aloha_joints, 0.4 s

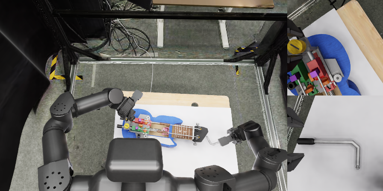R joints -32 -68 77 -58 30 -20 33, 290 -593 66, 6 -13 -99, 91 42 0, 54. L joints -66 24 -95 -79 126 58 54, 376 65 165, 1 0 -100, -55 -84 0, 39. Camera 59 -16 1364, 36 -1 -93, 3 -100 2
[-1.155, 0.411, -1.665, -1.387, 2.196, 1.005, 0.935, 0.37, -0.557, -1.192, 1.351, -1.004, 0.522, -0.342, 0.571, 0.50]

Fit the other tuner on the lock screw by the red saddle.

[-0.975, 0.511, -1.514, -1.505, 2.412, 0.583, 1.246, 0.37, -0.557, -1.192, 1.351, -1.004, 0.522, -0.342, 0.571, 0.51]
